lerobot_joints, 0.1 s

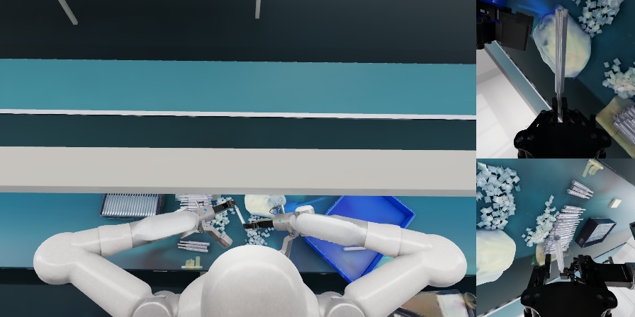R joints -75 121 61 -132 -34 -23 23, 284 -23 211, 10 66 -74, -35 72 60, 40. L joints 76 121 -51 -130 18 11 -18, 371 47 190, 45 -63 -64, -18 64 -75, 5. Camera 67 26 1244, 43 0 -90, 1 -100 0
{"right_j1.pos": -75.1, "right_j2.pos": 121.2, "right_j3.pos": 60.7, "right_j4.pos": -132.1, "right_j5.pos": -34.0, "right_j6.pos": -22.6, "right_j7.pos": 23.1, "right_grip.pos": 58, "left_j1.pos": 76.1, "left_j2.pos": 120.9, "left_j3.pos": -51.2, "left_j4.pos": -129.7, "left_j5.pos": 17.8, "left_j6.pos": 10.8, "left_j7.pos": -18.4, "left_grip.pos": 8}

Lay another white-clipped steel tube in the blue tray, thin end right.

{"right_j1.pos": -75.1, "right_j2.pos": 121.2, "right_j3.pos": 60.7, "right_j4.pos": -132.1, "right_j5.pos": -34.0, "right_j6.pos": -22.6, "right_j7.pos": 23.1, "right_grip.pos": 59, "left_j1.pos": 76.5, "left_j2.pos": 122.1, "left_j3.pos": -53.7, "left_j4.pos": -131.4, "left_j5.pos": 26.0, "left_j6.pos": 4.8, "left_j7.pos": -14.5, "left_grip.pos": 0}
